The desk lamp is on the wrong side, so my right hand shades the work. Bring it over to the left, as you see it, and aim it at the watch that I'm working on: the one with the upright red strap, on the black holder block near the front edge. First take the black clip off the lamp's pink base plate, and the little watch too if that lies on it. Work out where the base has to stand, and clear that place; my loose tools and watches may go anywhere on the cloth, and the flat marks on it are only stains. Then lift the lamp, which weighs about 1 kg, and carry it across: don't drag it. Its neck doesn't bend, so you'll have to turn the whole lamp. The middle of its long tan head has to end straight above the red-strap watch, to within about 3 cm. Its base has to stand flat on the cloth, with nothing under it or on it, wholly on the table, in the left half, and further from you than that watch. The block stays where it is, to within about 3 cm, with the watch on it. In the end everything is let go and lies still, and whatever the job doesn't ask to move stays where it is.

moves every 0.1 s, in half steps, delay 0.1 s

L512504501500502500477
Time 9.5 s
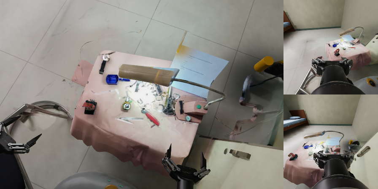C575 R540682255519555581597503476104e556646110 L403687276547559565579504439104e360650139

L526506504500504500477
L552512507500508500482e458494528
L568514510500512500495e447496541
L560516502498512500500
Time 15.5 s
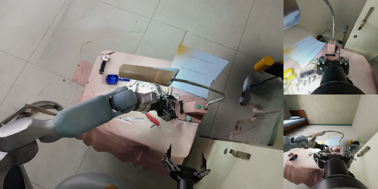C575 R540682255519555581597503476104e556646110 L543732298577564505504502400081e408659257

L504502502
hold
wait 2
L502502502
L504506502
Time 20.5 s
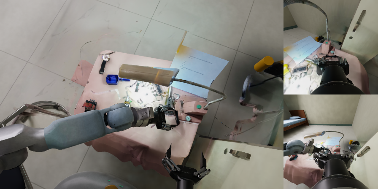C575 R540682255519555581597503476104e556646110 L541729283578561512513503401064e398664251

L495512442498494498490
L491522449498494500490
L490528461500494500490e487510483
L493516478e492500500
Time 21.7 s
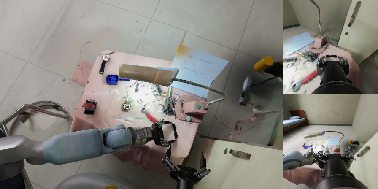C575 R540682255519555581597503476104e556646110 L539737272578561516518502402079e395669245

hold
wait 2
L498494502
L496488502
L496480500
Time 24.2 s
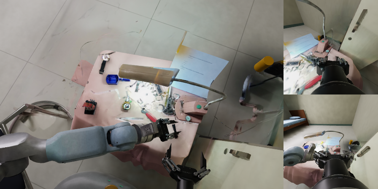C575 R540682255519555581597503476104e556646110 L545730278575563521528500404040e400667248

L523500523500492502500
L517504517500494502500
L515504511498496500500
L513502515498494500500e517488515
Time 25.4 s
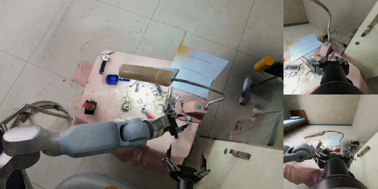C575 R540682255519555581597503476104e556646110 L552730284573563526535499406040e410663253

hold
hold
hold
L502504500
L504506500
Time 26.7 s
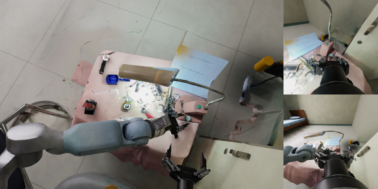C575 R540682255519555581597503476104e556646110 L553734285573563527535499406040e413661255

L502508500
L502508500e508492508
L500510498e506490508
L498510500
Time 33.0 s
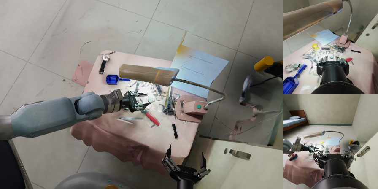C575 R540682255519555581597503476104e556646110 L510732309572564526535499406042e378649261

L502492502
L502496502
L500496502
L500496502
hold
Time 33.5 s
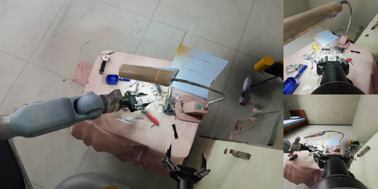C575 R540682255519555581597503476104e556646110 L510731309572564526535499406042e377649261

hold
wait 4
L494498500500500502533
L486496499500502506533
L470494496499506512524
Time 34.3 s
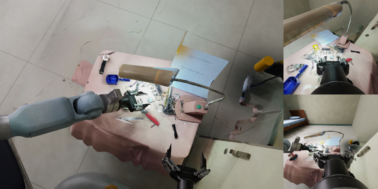C575 R540682255519555581597503476104e556646110 L508730309571566526535500406068e376647262

L460490494497510514507
L450490491497510518500
L444490493499510520500
L446488491499512520500
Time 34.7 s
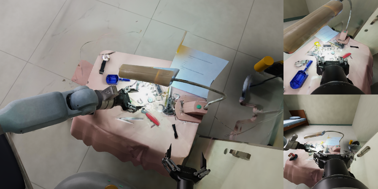C575 R540682255519555581597503476104e556646110 L498729308563575521529502404074e372641264

L444490493499514520500
L444492499499512520500
L442494503499512520500e490442525
L445494509499512520500e498438528
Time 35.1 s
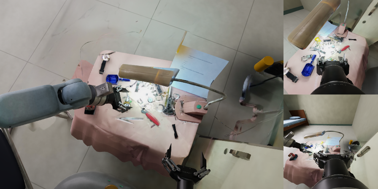C575 R540682255519555581597503476104e556646110 L487727307553583514520504402074e369633267

L443494519499512522500
L446496527499512522500
L446498537499510522500
L453498545499510522500
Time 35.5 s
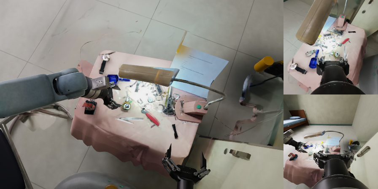C575 R540682255519555581597503476104e556646110 L476726311541591509511505401074e370623272

L459498548499510520500e540444530
L465498554499510520500e552442533
L462498560501512524500
L474498561501510522500
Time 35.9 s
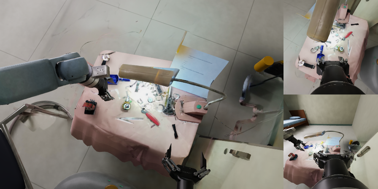C575 R540682255519555581597503476104e556646110 L469726320528596504502504400074e379614277

L481500553501508518500
L483500543501506514500
L486500535499504510500e549472513
L490500529500504508500e547472511
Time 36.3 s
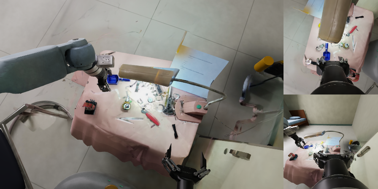C575 R540682255519555581597503476104e556646110 L467725328519598502496503400074e389610280

L488500529501504510500
L493500524502502508500
L495502518500502506500
L495502512
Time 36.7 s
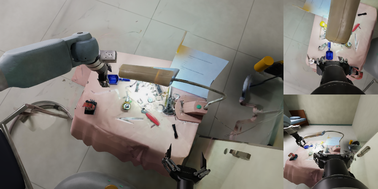C575 R540682255519555581597503476104e556646110 L466725332514599502494502400074e396607282

L495500514500502504500e526484504
L495500514500502506500e532482504
L495500516502504506500
L495500510
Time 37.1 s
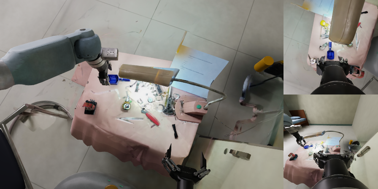C575 R540682255519555581597503476104e556646110 L466725334512599501492502400074e400605282

L496502504
hold
hold
hold
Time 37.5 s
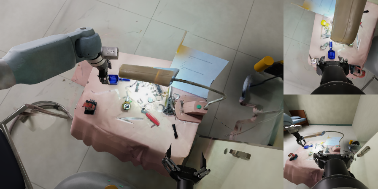C575 R540682255519555581597503476104e556646110 L465725335511599501492502400074e401605282

hold
L500506500
L500510500500498500500
L500524498500494500500
L502534498500492500500
L506540496500492500500e524520497
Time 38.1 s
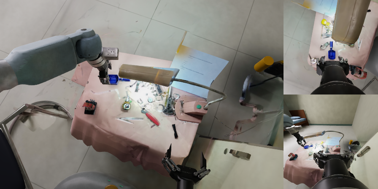C575 R540682255519555581597503476104e556646110 L465729335511599502495503400074e402607282

L506540496500492500500e526520498
L500536500
L498532500500496502500
L500520500
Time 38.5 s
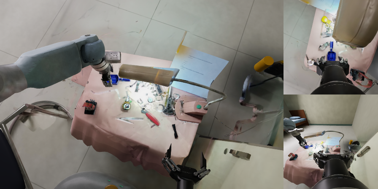C575 R540682255519555581597503476104e556646110 L467735335511599503499503400074e406611281

L500514500
L500506500500500500460
L498504500500500500460
L500502498500500500468
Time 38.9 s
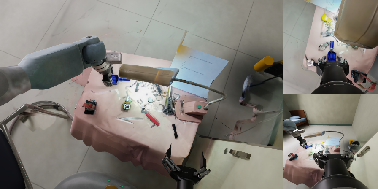C575 R540682255519555581597503476104e556646110 L467737335511599503499503400045e407612281

L500502498498500500487
L500502498498500500488
L500502500500500500488
hold
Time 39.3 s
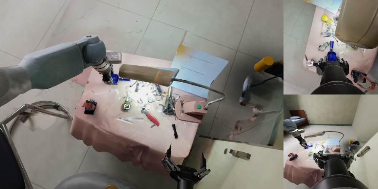C575 R540682255519555581597503476104e556646110 L467736335511599502499502400045e407612281

L498494498
L498482498
L498464500e494462506
L500452502e494452506
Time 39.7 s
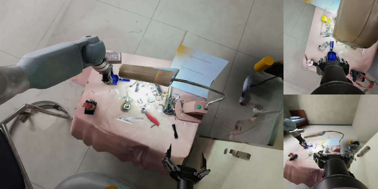C575 R540682255519555581597503476104e556646110 L467734334511599501500502400045e406610281

L496458504
L498468502
L498486500
L500494500
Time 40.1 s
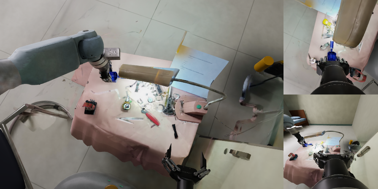C575 R540682255519555581597503476104e556646110 L467727335511599503499503400045e405604282

hold
hold
L494500496500504500490
L488500493500508500490
L479502489500518500490
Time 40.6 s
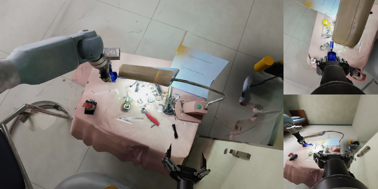C575 R540682255519555581597503476104e556646110 L466727334511599502496503400045e403603282

L471504484500526500490
L461508480500530500490
L457512479498534500490
L455516481498536500490e486488499
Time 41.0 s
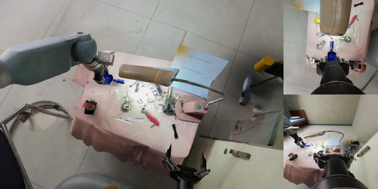C575 R540682255519555581597503476104e556646110 L459729331511599500475502403045e400601282

L457518485500536502490
L461522488500530502490
L469524486500526500490
L479526491500516500490
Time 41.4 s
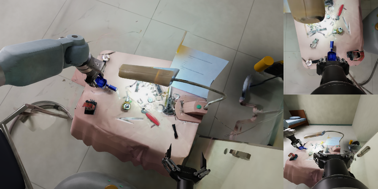C575 R540682255519555581597503476104e556646110 L452732329511599497453503412045e398600282

L485528491500508500490
L494522496
L498514498
L500508500500500500518
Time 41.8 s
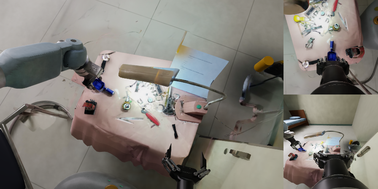C575 R540682255519555581597503476104e556646110 L449736327511599497450503413045e397601282

L502504500500500500518
L500502500500500500514
hold
hold
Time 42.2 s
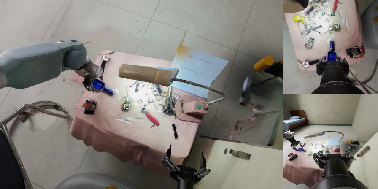C575 R540682255519555581597503476104e556646110 L450736328511599497450503413061e397601282

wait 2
L500492500
L500480500
L500460502
L500448502e474474498
L500454502e476480499
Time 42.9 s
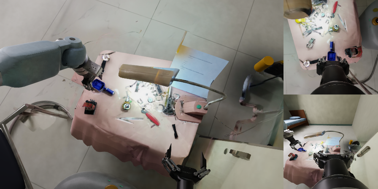C575 R540682255519555581597503476104e556646110 L449731328510599497450502414061e396598282

L506464498
L504480498
L502492500
L500498500
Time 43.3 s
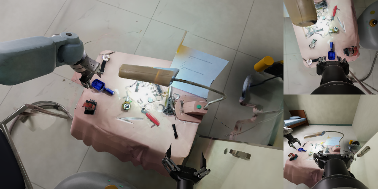C575 R540682255519555581597503476104e556646110 L449726328511599497450503413061e393596282

hold
L506498504500500500493
L511498509500498500493
L525496518502496496495
L533498522502496494500
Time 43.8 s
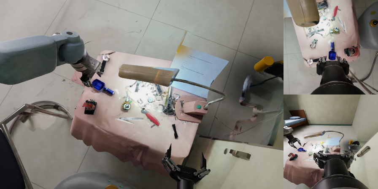C575 R540682255519555581597503476104e556646110 L451726329511599497451503413055e395596282

L538498530502494494500
L544498535504492494500
L546500537504492492500
L546502537504492492500
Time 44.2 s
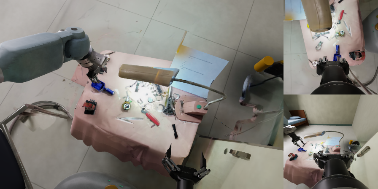C575 R540682255519555581597503476104e556646110 L460725335516599500455507411055e399600282

L544504537504492492500
L546502537504492492500e526536498
L542504535502492494500e524538497
L536504526502492494500
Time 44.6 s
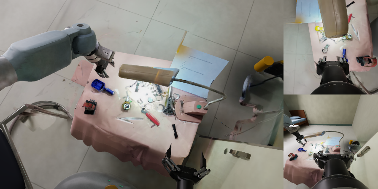C575 R540682255519555581597503476104e556646110 L468726342521598503460511409055e404605282

L529504522502494494500
L523504519502496496500
L519502515
L517502509500498498500
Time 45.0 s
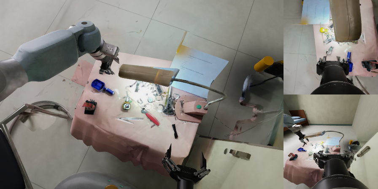C575 R540682255519555581597503476104e556646110 L473727346523597505463514408055e409609281

L513502509500496498500
L510502509
L508502504500498498500
L510502505
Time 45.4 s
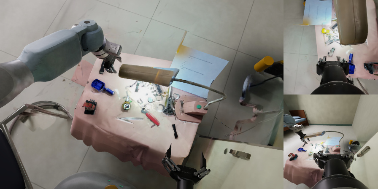C575 R540682255519555581597503476104e556646110 L475727347524597506465514408055e411611281

L512502507502498498500
L512500507
L508500502
hold
